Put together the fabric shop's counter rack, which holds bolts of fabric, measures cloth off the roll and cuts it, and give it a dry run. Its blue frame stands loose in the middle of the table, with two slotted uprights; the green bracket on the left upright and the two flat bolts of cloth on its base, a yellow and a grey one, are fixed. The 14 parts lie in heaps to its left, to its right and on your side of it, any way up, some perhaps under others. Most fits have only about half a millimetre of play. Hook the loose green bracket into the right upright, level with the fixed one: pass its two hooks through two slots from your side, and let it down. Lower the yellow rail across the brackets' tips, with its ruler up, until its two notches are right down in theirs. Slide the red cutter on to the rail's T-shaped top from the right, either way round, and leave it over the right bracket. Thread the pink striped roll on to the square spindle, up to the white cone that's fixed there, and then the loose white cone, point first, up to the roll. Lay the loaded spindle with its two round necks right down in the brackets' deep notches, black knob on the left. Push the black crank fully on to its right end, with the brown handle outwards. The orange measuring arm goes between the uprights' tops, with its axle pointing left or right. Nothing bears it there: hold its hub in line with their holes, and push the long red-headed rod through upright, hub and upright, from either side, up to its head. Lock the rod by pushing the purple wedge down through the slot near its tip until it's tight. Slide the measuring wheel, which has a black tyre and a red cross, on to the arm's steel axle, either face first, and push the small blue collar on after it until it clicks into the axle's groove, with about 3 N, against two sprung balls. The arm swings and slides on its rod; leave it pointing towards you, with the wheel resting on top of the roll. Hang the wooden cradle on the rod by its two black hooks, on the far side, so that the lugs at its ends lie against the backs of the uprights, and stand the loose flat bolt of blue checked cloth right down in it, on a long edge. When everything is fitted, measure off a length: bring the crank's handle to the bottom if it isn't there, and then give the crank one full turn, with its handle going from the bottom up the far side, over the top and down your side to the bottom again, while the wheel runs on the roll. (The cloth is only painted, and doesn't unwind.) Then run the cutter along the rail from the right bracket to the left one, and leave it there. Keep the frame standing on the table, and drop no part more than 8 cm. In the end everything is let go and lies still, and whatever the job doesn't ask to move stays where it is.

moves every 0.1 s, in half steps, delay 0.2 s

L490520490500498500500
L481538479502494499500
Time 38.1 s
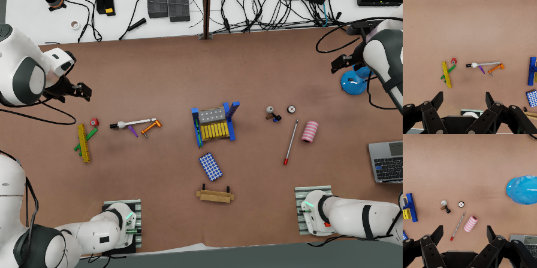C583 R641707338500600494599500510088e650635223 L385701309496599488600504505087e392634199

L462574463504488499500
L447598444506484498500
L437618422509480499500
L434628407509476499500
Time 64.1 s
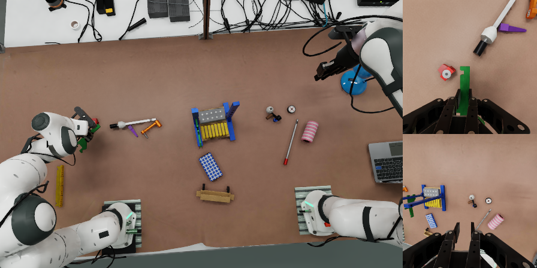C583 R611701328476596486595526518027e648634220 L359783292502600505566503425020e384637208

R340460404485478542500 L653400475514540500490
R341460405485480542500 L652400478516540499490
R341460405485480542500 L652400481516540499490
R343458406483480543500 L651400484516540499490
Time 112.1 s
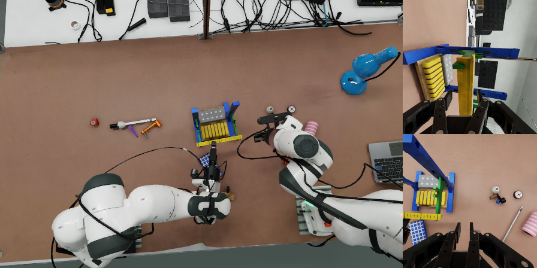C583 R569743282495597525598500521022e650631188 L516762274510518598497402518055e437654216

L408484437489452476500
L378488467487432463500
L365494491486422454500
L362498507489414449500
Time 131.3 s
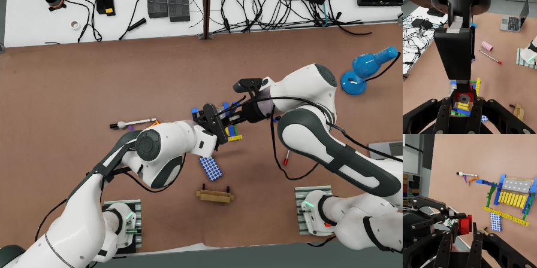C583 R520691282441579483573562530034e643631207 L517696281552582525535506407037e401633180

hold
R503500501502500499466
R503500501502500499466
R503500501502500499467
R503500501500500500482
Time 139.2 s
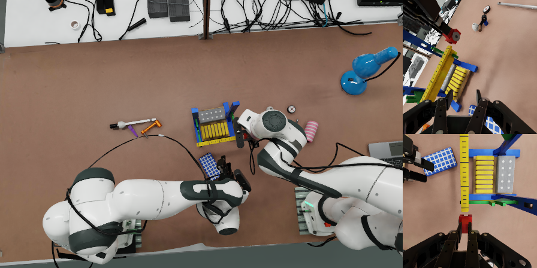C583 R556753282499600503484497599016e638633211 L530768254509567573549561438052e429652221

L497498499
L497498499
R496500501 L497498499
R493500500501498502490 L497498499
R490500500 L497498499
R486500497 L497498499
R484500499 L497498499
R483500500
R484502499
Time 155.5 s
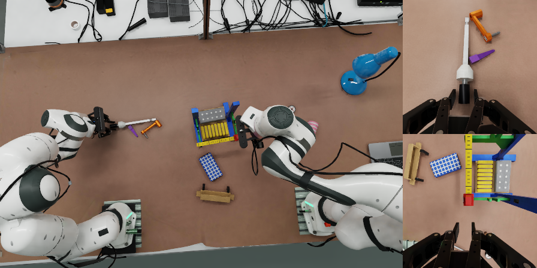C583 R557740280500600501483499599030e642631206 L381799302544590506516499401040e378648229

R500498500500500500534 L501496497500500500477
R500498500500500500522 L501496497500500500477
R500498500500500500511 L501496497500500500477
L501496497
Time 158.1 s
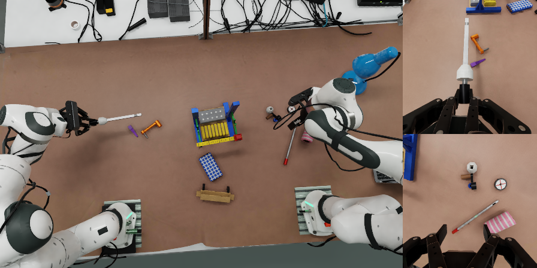C583 R617760294497598482590510543077e650631209 L371764301545589510516503401023e383636206

R641574539488594496500 L485504506492500503490
R636572540489590495500 L488504508
R612562540492576496500 L491506508
R594554538492562496500 L496508508
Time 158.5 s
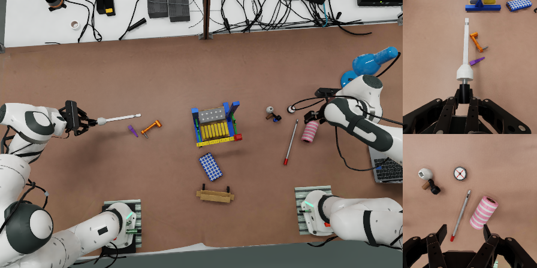C583 R640768298489597479599510494077e652632215 L369763300544590507516500401023e383636206

R562554530495544496500 L499508506
R540556523498532497500 L501506502
R519558514498518497500
R507558507501510497500
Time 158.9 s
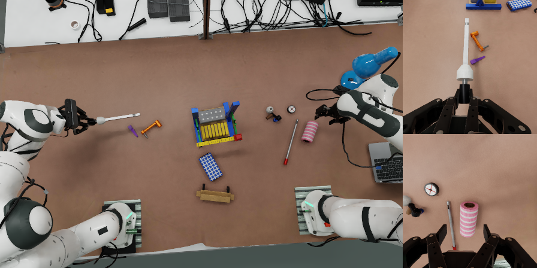C583 R654774302483596479593508464077e653634223 L368764302544590506516499401023e382637208

R505544507501506497500 L502496499
R503530508 L502496499
R500520507 L503496498
R500514510 L503496498
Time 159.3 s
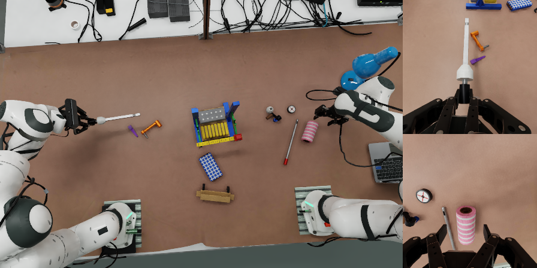C583 R656780302483596478591507458077e653636228 L368765302544590506516499401023e382637208

R500512510 L503496498
R500512510 L503496498
R500512507 L503496498
R501510504 L502496499
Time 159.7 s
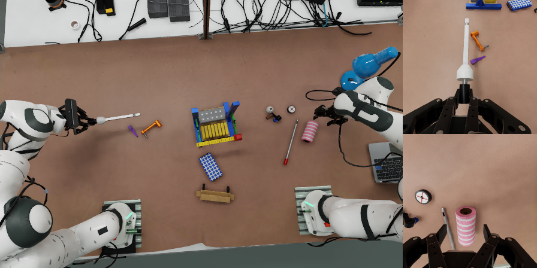C583 R656781302483596479590507458077e652637229 L368765302544590506516499401023e382637208

R500508500 L501496497
L501496497
L501498497
hold
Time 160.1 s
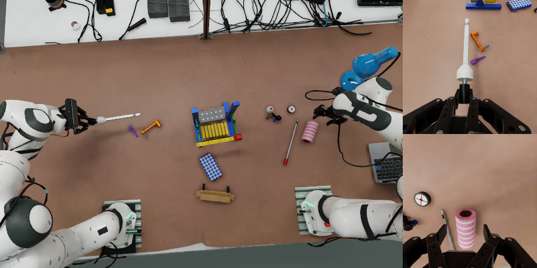C583 R656782303483596479590506457077e652637230 L369765302544590506516499401023e382637208

L499500496
L499502496
L499502496
L499502496
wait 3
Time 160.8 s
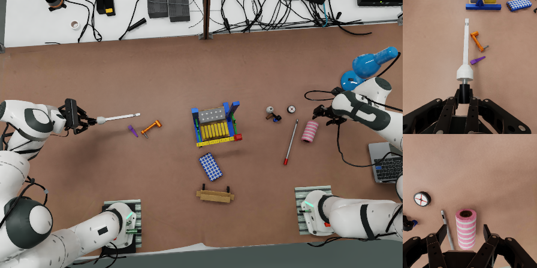C583 R655783303484596479590506458077e652637230 L369764302544590506516499401023e382637208

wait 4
R494512499499498496500
R492526498496498491500
R489546495494500487500
R490566490494498485500
R498574487494496487500
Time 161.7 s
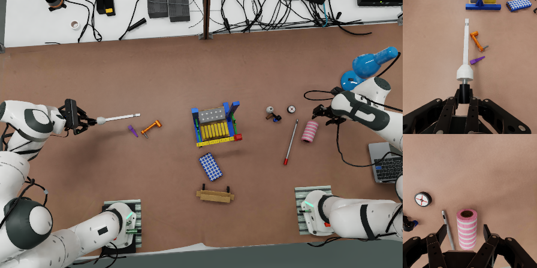C583 R654783303484597479590506457077e651637230 L369764301544590506516499401023e382637208

R503576483495496489500
R508564483495496493500
R507552485497498495500
R504540488
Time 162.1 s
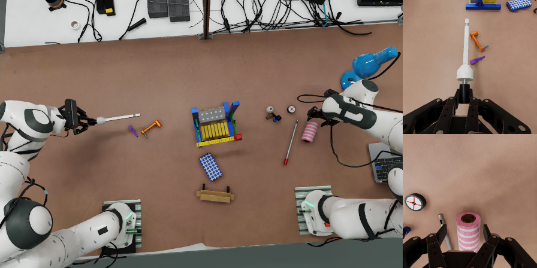C583 R652790302488597478590501457077e649640235 L369764301544590506516499401023e382637208

R500532490
R499524491
R499518491
R499514491
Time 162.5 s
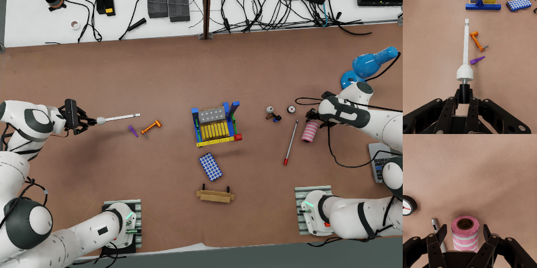C583 R653795301490597476590499457077e648642239 L369764301544590506516499401023e382637208

R500514493
R500514493
R500514493
R500512493
R501510494
R502506496
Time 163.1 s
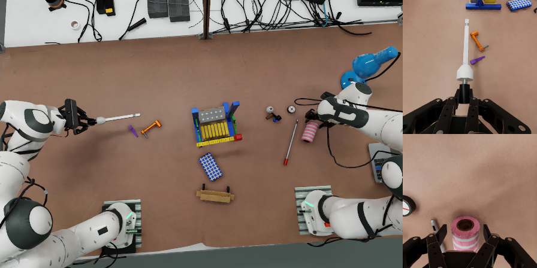C583 R653797301490597476591499458077e648642239 L368764301544590506516499401023e382637208

hold
hold
hold
hold
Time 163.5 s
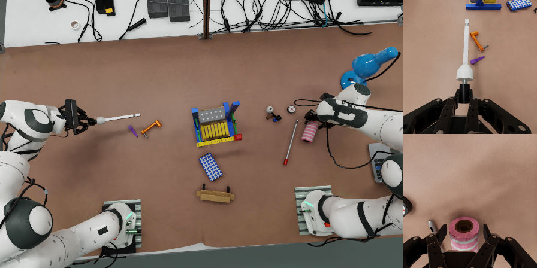C583 R653798300490597476590498457077e648643240 L368764301544590506516499401023e382637208

hold
hold
hold
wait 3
R500496500502500499460
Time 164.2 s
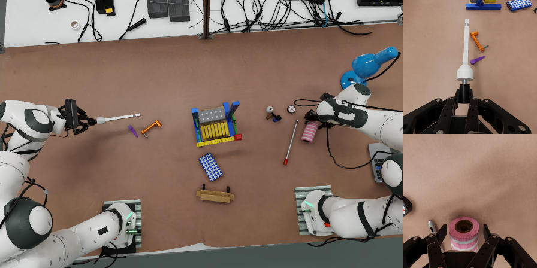C583 R653798300490597476591499458077e648643240 L368764301544590506516499401023e382637208

R500496500502500499460
R500496500500500500460
R499496498500500500460
R499496498500500500460
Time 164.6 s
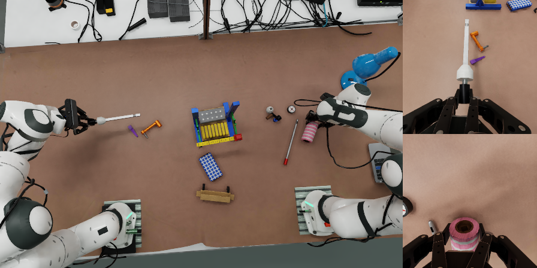C583 R653798300490597476591499458059e648643240 L368764301544590506516499401023e382637208

R499496498500500500460
R499496498500500500460
hold
hold
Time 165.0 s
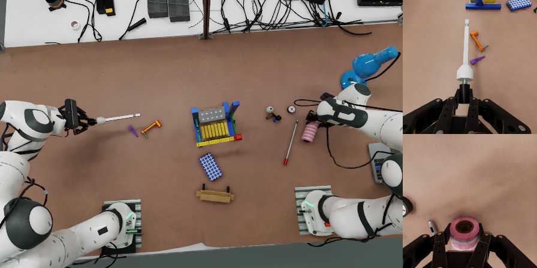C583 R653798300490597477591499458057e648642240 L368764301544590506516499401023e382637208

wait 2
R501480497 L500498500
R501464497 L501496497
R497436495500496500490 L501496497
R497414492499492498490 L501496497
R481386486501472497490 L501496497
R467366484502454496490 L501496497
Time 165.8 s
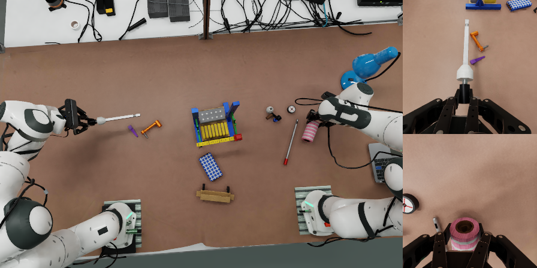C583 R652794301489597477591501458057e649640236 L368764301544590506516499401023e382637208

R445348480504432495490 L518486495499498496490
R430338480505416494490 L538474491498498489490
R422334481508408490490 L572454485495496479490
R422334485508404487490 L602436483492494471490
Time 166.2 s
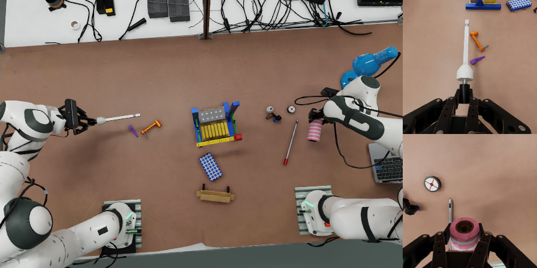C583 R646775300494597477598502481057e651635222 L369764301544590506515499401023e382636207

R424336492507404485490 L634416483491492462490
R427336499508404483490 L653404483491490458490
R429336510508404480490 L663398480488490455490
R426338516509406477490 L664398477487492453490
